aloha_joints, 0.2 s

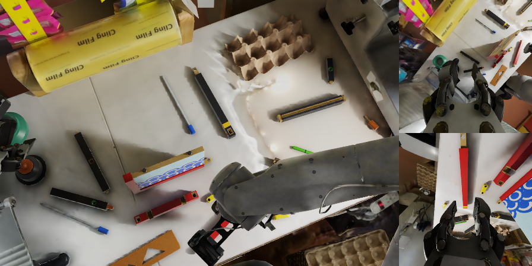R joints 50 -58 -36 -124 6 -33 60, 290 -113 81, 1 1 -100, 92 40 1, 39. L joints 111 50 -122 -81 -42 -33 -46, 531 210 317, 42 -49 -76, -77 -64 0, 28. Camera 200 2 1063, 28 -12 -95, -39 -92 0
[1.938, 0.869, -2.128, -1.419, -0.725, -0.576, -0.810, 0.23, 0.881, -1.014, -0.625, -2.160, 0.107, -0.575, 1.052, 0.32]

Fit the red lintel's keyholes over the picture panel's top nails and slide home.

[1.938, 0.869, -2.128, -1.419, -0.725, -0.576, -0.810, 0.23, 0.853, -1.021, -0.637, -2.165, 0.076, -0.555, 1.040, 0.33]
